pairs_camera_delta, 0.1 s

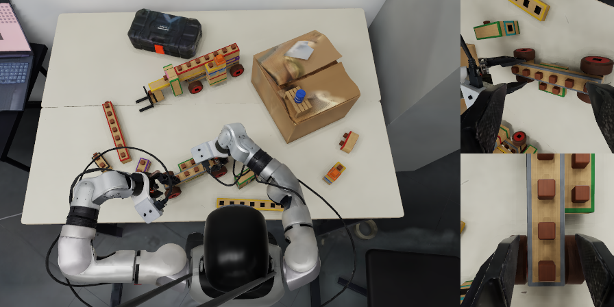R -66 30 1011, -43 47 77, -42 -86 29, 46. L -165 91 868, 54 15 83, -77 49 41, 66. Camera 1034, -1 -32 -95

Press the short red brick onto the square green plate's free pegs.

R: position x=+26 y=-17 z=-28 rotation rx=+1.1 ry=-3.0 rz=+5.4 grip=+1 | L: position x=+0 y=+0 z=+0 grip=+1
